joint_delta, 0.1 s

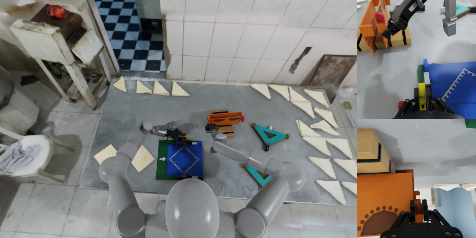R joints 85 47 -105 -98 -66 -11 45, 592 -174 104, 76 7 -65, -9 100 0, 12. L joints -72 25 98 -46 -66 -13 -63, 516 5 83, -3 -91 -42, -100 3 0, 11. Camera 14 45 1227, 49 -1 -87, -1 -100 0

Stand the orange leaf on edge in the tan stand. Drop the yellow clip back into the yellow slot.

R504503500495504497503488 L500500500500500500500489
